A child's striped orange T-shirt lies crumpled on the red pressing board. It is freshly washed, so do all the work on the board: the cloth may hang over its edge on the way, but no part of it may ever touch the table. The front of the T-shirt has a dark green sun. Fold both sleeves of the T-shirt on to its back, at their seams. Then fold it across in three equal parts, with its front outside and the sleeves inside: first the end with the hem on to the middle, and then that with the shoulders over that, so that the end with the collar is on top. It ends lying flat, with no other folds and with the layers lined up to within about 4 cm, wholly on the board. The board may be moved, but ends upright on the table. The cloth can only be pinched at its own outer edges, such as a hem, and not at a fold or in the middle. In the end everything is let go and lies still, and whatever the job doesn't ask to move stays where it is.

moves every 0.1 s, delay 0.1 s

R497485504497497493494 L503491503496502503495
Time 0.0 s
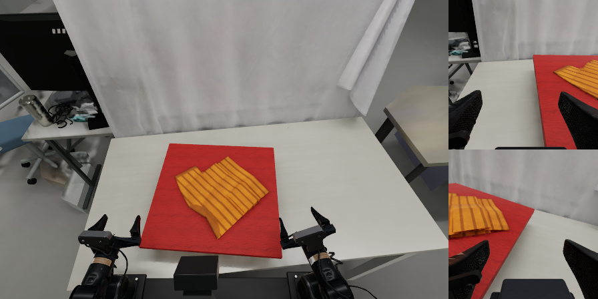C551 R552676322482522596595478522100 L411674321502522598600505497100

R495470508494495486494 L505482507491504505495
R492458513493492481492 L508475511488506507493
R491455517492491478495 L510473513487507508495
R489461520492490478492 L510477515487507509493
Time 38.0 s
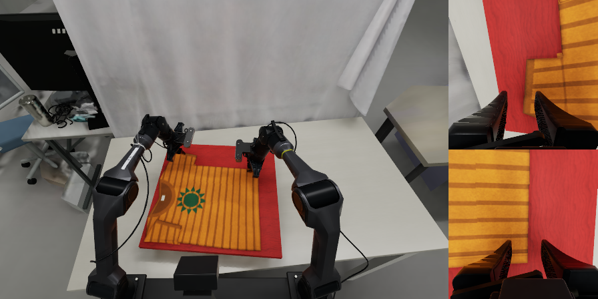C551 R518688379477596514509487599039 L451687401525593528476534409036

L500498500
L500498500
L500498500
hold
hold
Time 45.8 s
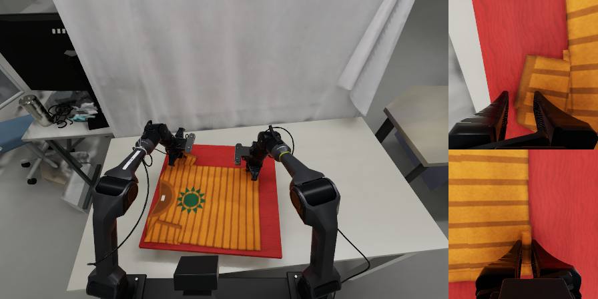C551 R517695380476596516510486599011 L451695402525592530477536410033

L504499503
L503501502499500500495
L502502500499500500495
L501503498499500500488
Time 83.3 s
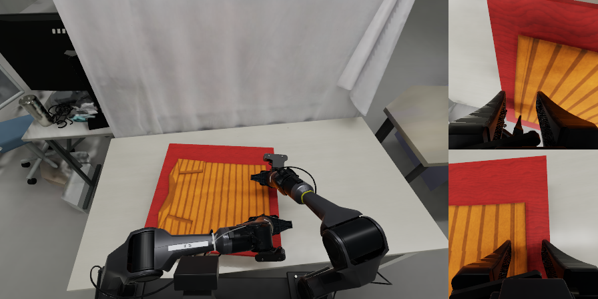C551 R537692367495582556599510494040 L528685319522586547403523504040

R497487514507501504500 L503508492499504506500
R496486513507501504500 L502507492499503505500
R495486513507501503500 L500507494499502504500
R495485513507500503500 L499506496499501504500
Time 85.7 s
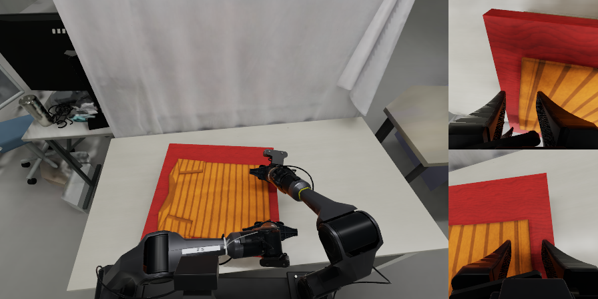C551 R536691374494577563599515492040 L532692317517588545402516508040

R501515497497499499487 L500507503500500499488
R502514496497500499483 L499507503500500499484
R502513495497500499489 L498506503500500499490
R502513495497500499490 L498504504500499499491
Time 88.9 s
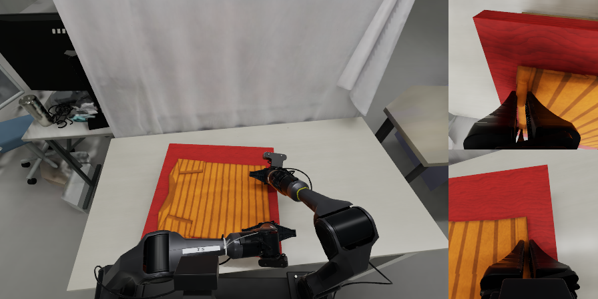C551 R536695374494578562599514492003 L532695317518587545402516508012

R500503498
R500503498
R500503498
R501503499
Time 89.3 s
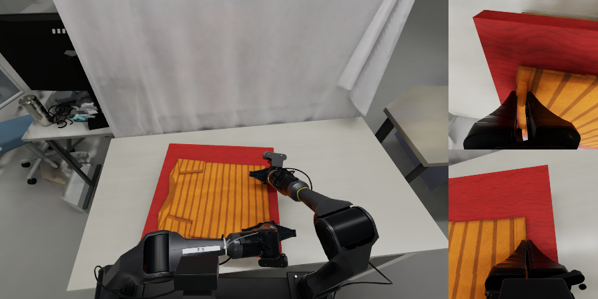C551 R536695374493578562599514493000 L532695317518587545402516508012

R501502499
R501502499
R501502499
R501502499
R501502499
R501502499
R501502499
R501502499
R501502499
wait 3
R500495495499500499517
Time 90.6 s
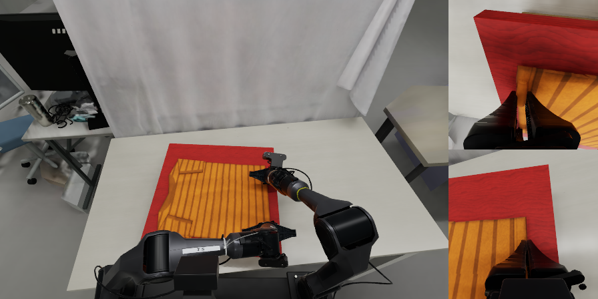C551 R536695374493578562599515493000 L532695317518587545402516508012

R500488491500500499517
R500487483500501496524
R500487479501501494514
R500487480503501494506
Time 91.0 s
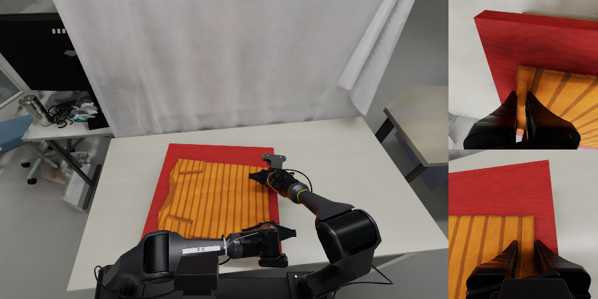C551 R535695369495580560599512492025 L532695317518587545402516508012

R500485490504500496500
R499484493505500497513
R498483494505500497513
R498483494505500498507
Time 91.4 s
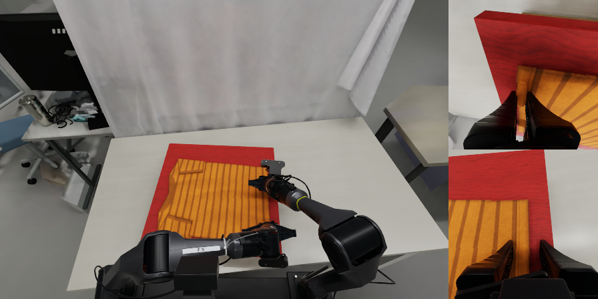C551 R536695364501580560599505491037 L532695317518587545402516508012

R498483496505500498500
R498482497505500498500
R497482497505499499500
R497482497506500499500
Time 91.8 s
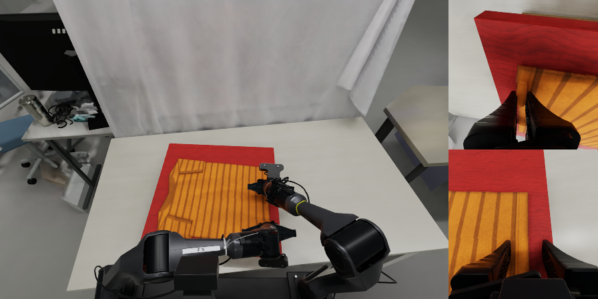C551 R536695360504580559600502491041 L532695317518587545402516508012

R497482500506499500500
R497482503506500501500
R497482506505499501500
R497482506505499501500
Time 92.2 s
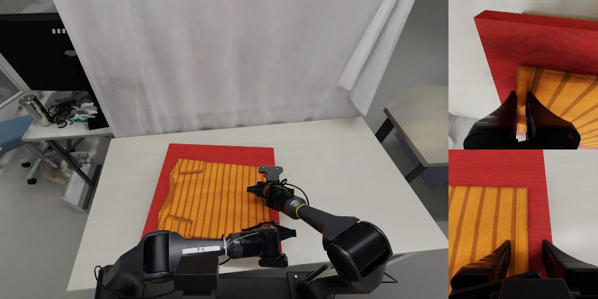C551 R535695358506580560600500491041 L532695317518587545402516508012

R497482507505499502500
R496482507506499502500
R496485507505499502500
R497489506503500502500
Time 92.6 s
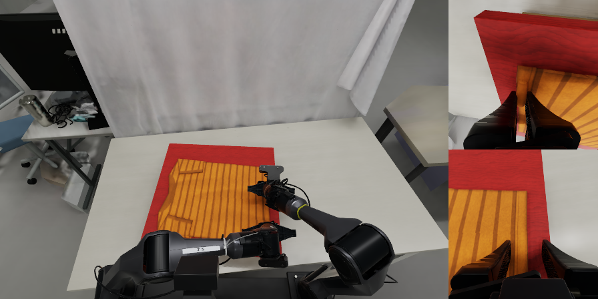C551 R536693358505579561600500491041 L532695317518587545402516508012

R498493504
R499496502
hold
hold
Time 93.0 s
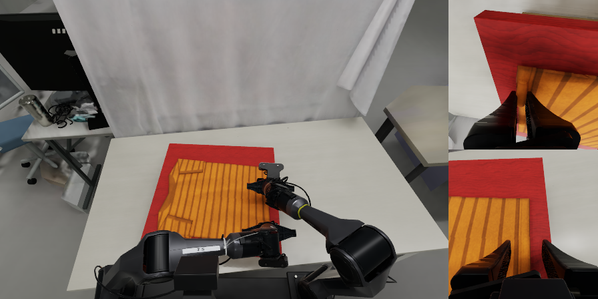C551 R535691360504577563600501492041 L532695317518587545402516508012

hold
hold
R500504501
R501507503
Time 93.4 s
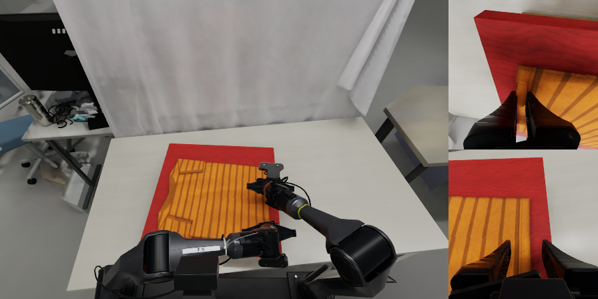C551 R535691360504577563600502492041 L532695317518587545402516508012

R502509504
R502510503
R501513502
R501515500
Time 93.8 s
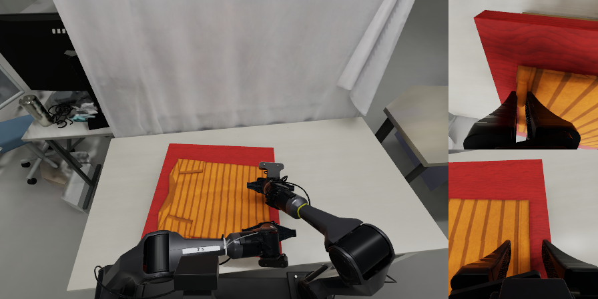C551 R535691361504577564600502491041 L532695317518587545402516508012

R501514499
R502513498499499499486
R502512498499499499486
R501511498498499499483
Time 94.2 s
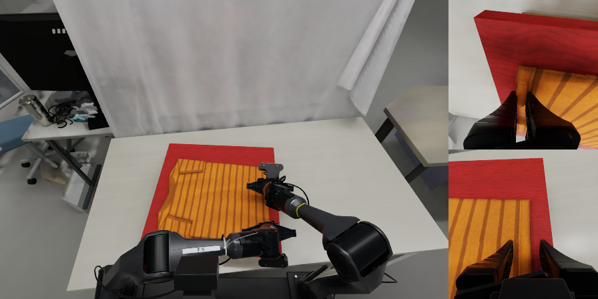C551 R535693361504576565600502491032 L532695317518587545402516508012

R501510498498500500489
R501510497498500500490
R501510497498500500494
R501510497498500499484
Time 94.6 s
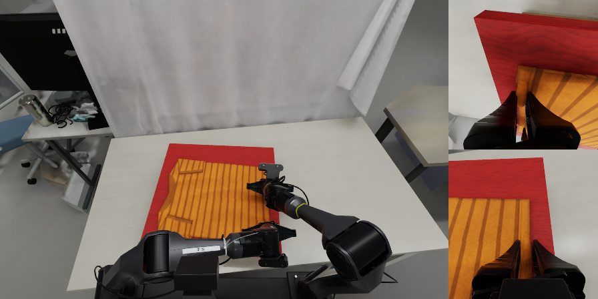C551 R535694361504576565600502491013 L532695317518587545402516508012

R501508498498499499486
R501505498499500500489
R501503499499500500489
R501502499499500500489
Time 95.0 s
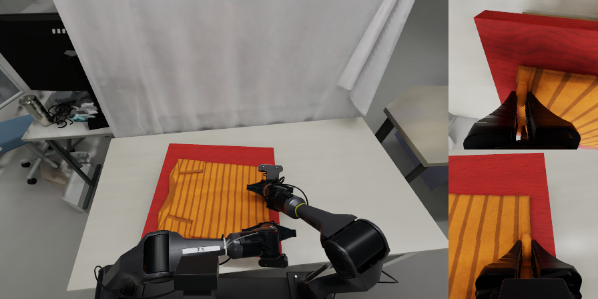C551 R535695361504577564600502492011 L532695317518587545402516508012

R501502499
hold
hold
hold
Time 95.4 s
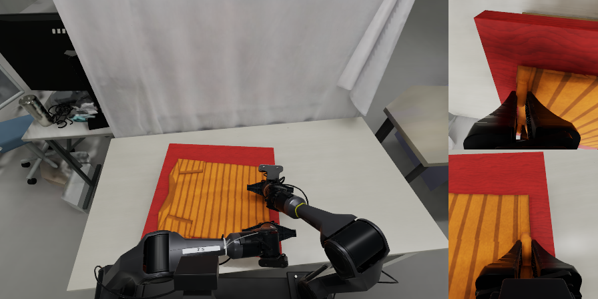C551 R535695361504577564600501492011 L532695317518587545402516508012

R497488499501500499490 L497488501500500496490
R494475499501501499490 L493475501500500492490
R484455501 L484458502500500486490
R475439503503501500490 L477447504499499481490
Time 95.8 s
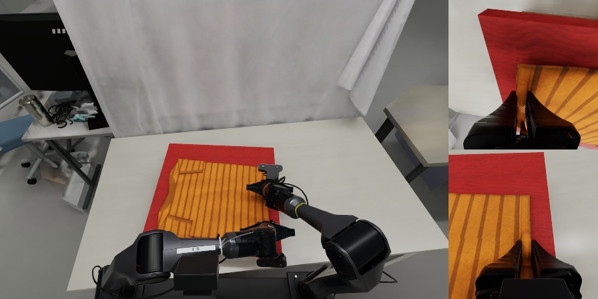C551 R534693361505578563600501491011 L530690317522587545402520509012

R468434503503500502490 L470444505498499477490
R465434502502500503490 L467445504497499475490
R461439502501500504490 L462451502497500476490
R458443502501500504490 L459455500497500478490
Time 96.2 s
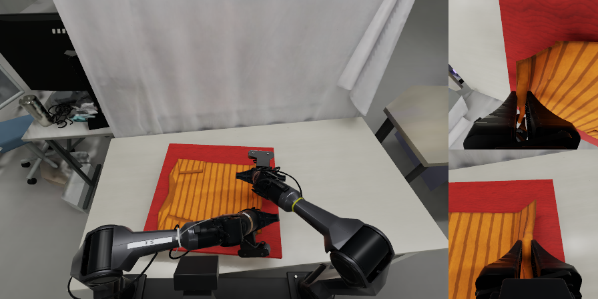C551 R523674362504577564600502491011 L519670319541579546410543508012

R458458502501500504490 L459468499497500485490
R460471502501500503490 L461478499498500492490
R461478502501501503490 L462485499499501497490
R474484502 L475492499
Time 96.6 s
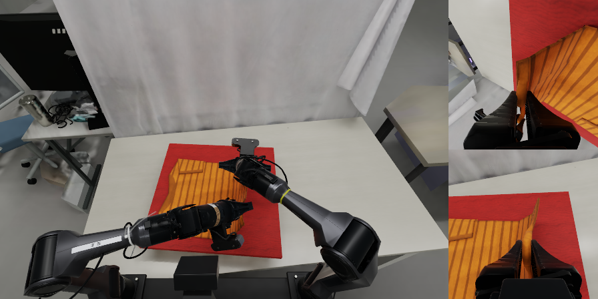C551 R509662363500576565600506493011 L504658320553572545418556506012

R475490502501502502490 L473502499499501502490
R471495503 L467510499499500506490
R466498504501502502490 L459514500499499509490
R475496503 L470511499499499507490
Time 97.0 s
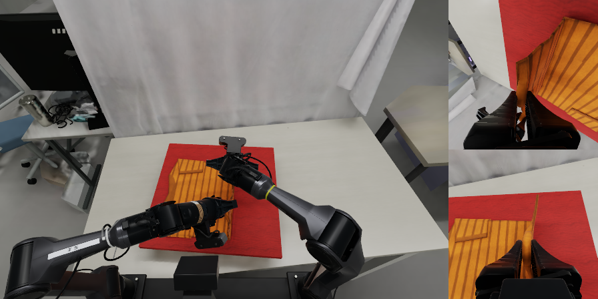C551 R497662364500577563599507492011 L492657321550573546416553508012

R478499503503501500490 L471516499498500506490
R477502503504501499490 L470522499498500506490
R473506505504501498490 L465528500498500507490
R480502504504501499490 L475521499499500505490
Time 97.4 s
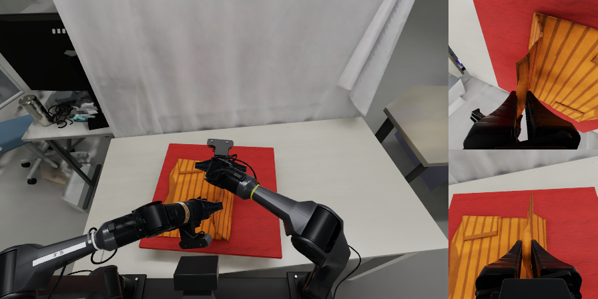C551 R490665364500577564600506493011 L483661322545577546412547507012

R483504504504501497490 L479524499499500501490
R482507504505501496490 L480528499499500497490
R481510505505501495490 L479532500500500496490
R485506504505501496490 L486525499500500496490
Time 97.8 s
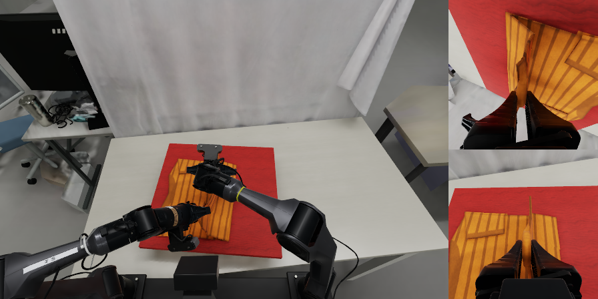C551 R483671364503576565600502494011 L473669322542578546411544506012

R489503503505501495490 L491521499500500494490
R492500503506500495490 L494518499500499492490
R493499503506500495490 L496518499500499492490
R494498503506500496490 L497516499500499493490
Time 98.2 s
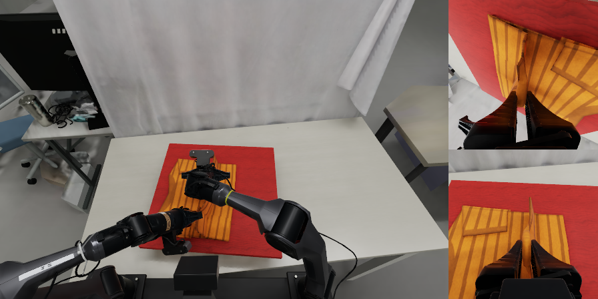C551 R479676365508573567600494495011 L469678322546576547413549506012

R495497503506501497490 L498513499500499494490
R496495503505501498490 L499510499500499494490
R496495503505501498490 L499509499500499495490
R496495503504501498490 L499509499500499495490
